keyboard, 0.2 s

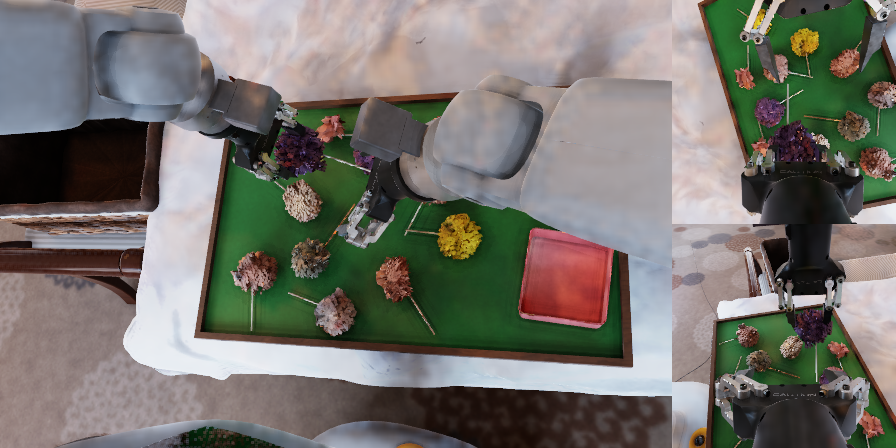R -181 678 267, -61 76 20, 31 0 95, 101. L -257 695 332, 13 99 9, -38 13 -92, 48. Camera 914, -27 91 31, 96 28 0

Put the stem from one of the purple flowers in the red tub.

R> d3 f3 w7 x40 L> x44
